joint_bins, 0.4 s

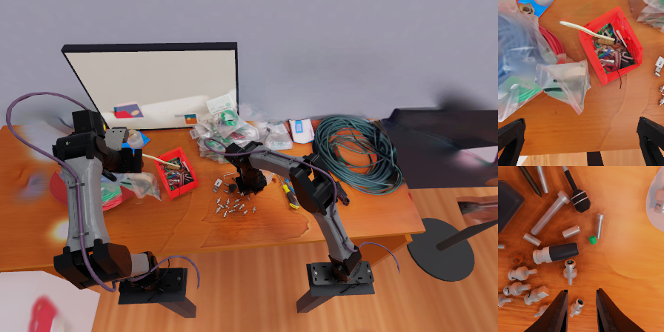R joints 44 129 101 -66 0 28, 300 -25 43, -4 -5 -100, 28 -96 3, 22. L joints 14 75 89 -79 6 12, 272 359 297, 44 0 -90, 0 -100 0, 90. Camera -199 16 977, 56 -3 -83, -4 -100 1

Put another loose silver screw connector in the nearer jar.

128 128 125 132 128 128 65 128 128 128 128 128 128 255
